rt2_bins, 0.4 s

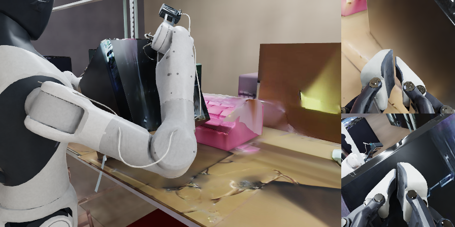R 431 -117 460, 53 85 0, 78 -49 -40, 0. L 464 239 233, 48 -85 -21, -66 -51 56, 0. Camera -253 -881 451, 68 69 -24, 71 -70 -1

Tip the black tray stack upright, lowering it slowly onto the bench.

0 126 111 120 138 126 127 255 122 72 56 113 150 126 255
